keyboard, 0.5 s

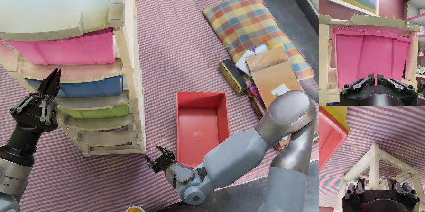R -30 1046 265, -44 71 55, -78 0 -63, 51. L -213 488 290, 34 -14 93, 94 0 -34, 7. Camera 1241, 0 91 40, 100 0 0

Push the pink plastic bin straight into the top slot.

L> a30 f22 s49 k2 e3 j1 z67
